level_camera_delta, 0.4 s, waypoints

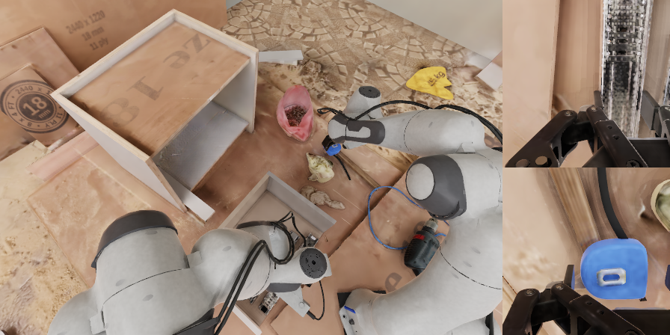R 396 928 575, -1 100 0, -94 -1 -34, 87. L 165 959 57, 1 100 0, -77 0 64, 41. Camera 984, 2 89 45, 100 -2 0

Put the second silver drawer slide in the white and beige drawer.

R503518505500499499501 L500500500500500500460
